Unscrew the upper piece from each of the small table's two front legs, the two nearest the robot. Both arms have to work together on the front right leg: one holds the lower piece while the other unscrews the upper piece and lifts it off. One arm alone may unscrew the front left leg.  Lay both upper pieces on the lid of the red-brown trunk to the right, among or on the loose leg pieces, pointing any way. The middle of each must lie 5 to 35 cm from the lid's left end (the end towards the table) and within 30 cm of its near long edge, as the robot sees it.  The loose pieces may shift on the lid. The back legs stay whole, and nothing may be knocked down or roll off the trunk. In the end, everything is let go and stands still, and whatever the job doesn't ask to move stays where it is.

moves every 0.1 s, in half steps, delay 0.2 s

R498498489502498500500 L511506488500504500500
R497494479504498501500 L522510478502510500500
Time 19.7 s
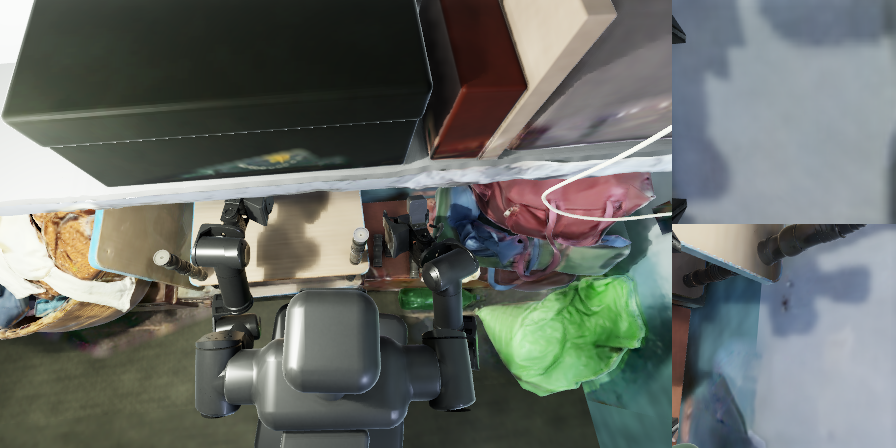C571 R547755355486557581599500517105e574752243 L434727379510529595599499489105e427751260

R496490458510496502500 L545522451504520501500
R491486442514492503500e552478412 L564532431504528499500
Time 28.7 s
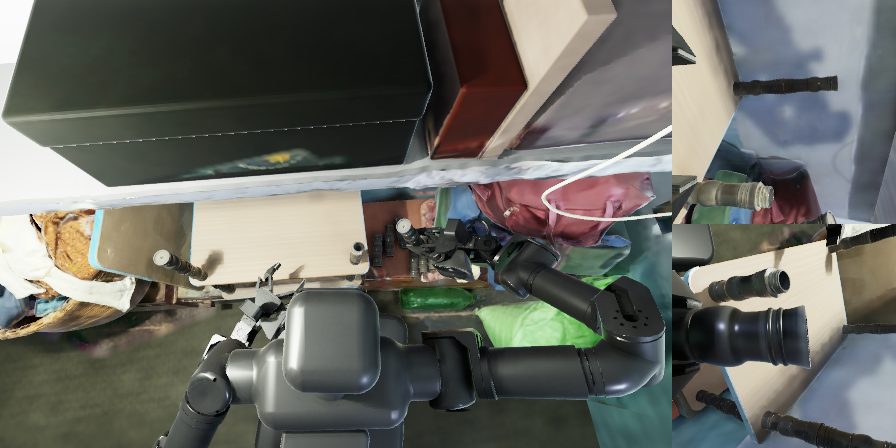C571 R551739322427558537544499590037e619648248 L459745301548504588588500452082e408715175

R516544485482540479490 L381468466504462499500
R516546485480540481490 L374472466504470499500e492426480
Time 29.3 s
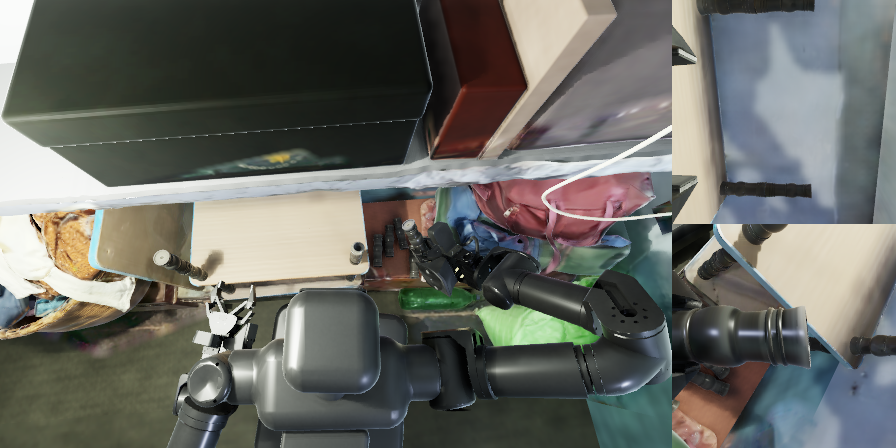C571 R559753320462578550579499562037e616644251 L424735292517499598598499483082e411695165

R502592492470536489490 L371488482499512504500
R499602496467534490490 L370492484499516504500
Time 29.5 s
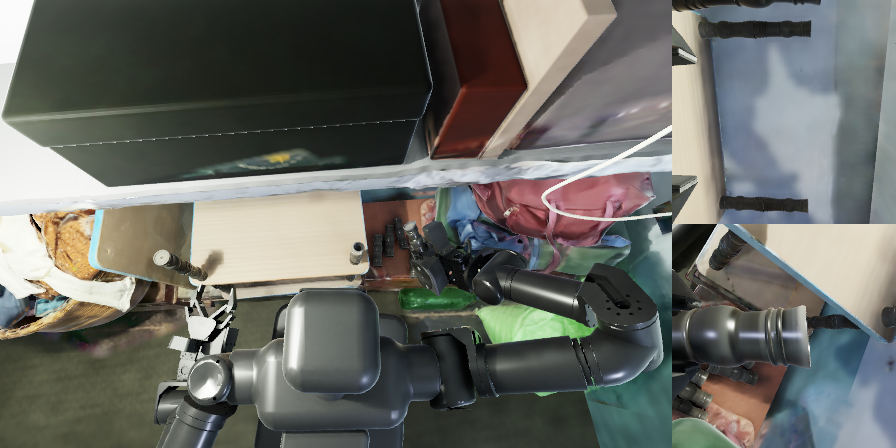C571 R560760320475584548587499549037e618649255 L411734289518499598598499482082e407690166

R497620497467534492490 L383496499499528504500
R493638494465532494490 L397500509499538504500e425508556
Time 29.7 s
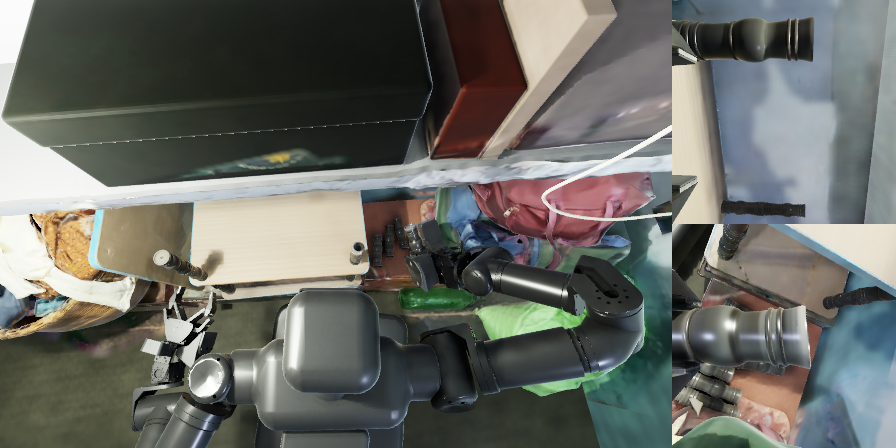C571 R562771320488591540594499533037e619659264 L394732287525499597597499475082e398685171

R494652490463532493490 L427500512499528504500e449518541
R492652490465528494490e431588607 L450500511499514504500
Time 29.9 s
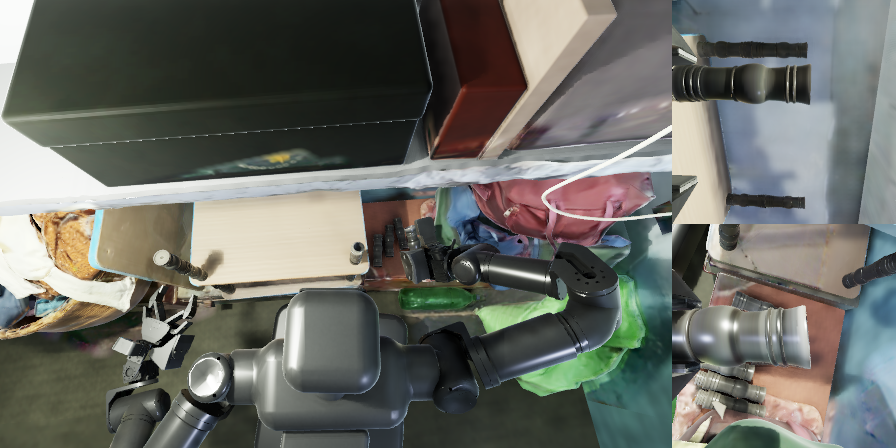C571 R562780321492594533597500524037e616664272 L387732287535499594594499465082e393685174

R492648490468524497490e434598581 L482500506500508502500
R494646492471522499490 L493500503
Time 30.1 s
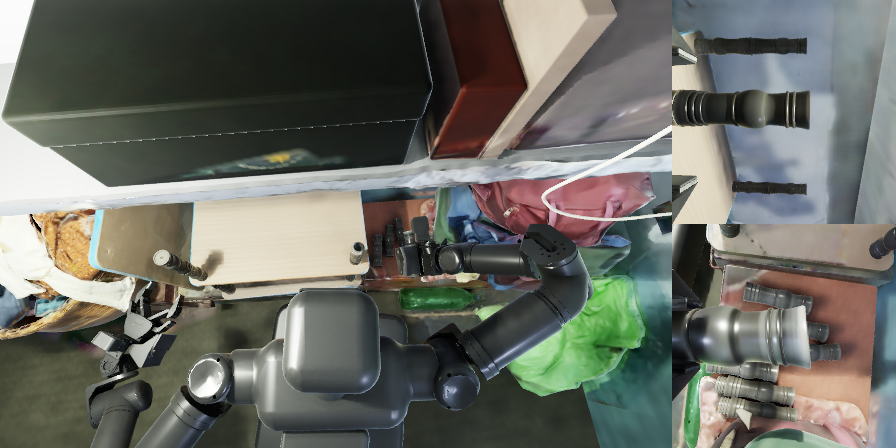C571 R562798321499598518600499509037e607673287 L379732289544500590590500456082e388687179

R498636491477518501490
R500628492484512500490
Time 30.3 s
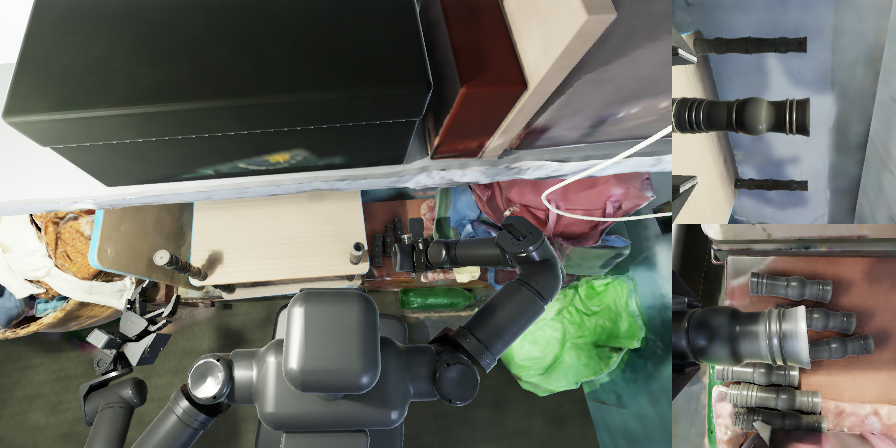C571 R561809321500599511600500502037e602680293 L378732289544500590590500456082e387687180

R500594490490508500490
R501562488492504498490
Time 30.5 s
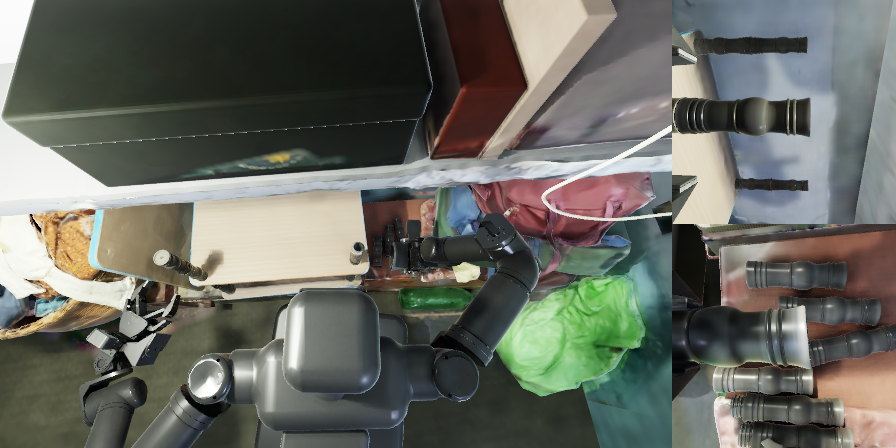C571 R561825321500600503600501495037e595691298 L378732289544500590590500456082e387687180

R500528492
R499510496
